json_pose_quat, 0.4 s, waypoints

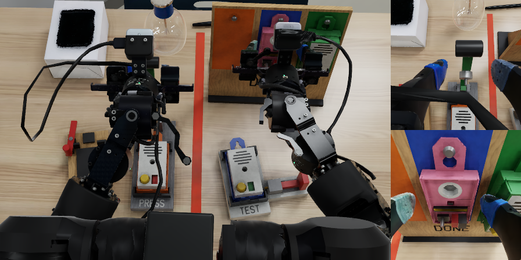R 457 -148 196, 91 -2 -41, -2 -100 0, 72. L 387 88 216, 78 1 -63, 1 -100 0, 49. Camera -99 -8 1012, 42 1 -91, 2 -100 0
{"right": {"position": [0.457, -0.148, 0.196], "rotation": [0.006, 0.840, -0.009, 0.542], "gripper": 0.072}, "left": {"position": [0.387, 0.088, 0.216], "rotation": [0.002, -0.903, -0.006, -0.429], "gripper": 0.049}}

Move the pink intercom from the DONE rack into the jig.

{"right": {"position": [0.467, -0.149, 0.189], "rotation": [0.006, 0.842, -0.012, 0.539], "gripper": 0.069}, "left": {"position": [0.386, 0.087, 0.216], "rotation": [0.002, -0.906, -0.005, -0.423], "gripper": 0.050}}
